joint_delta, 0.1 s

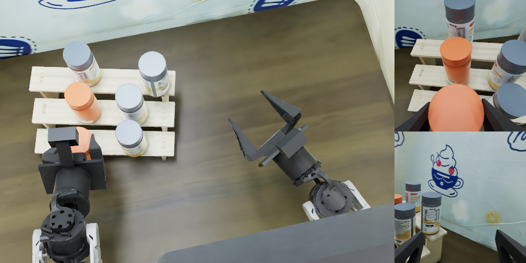R joints 30 -12 11 115 1 16 13, 425 -78 243, 85 51 14, 49 -86 13, 75. L joints -29 10 0 -128 6 41 1, 433 235 210, 84 -6 -54, -10 -99 -3, 51. Camera 160 68 1065, 28 -6 -96, -19 -98 0

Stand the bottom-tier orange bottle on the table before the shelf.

R456485545449511603547501 L447557474429466448514484
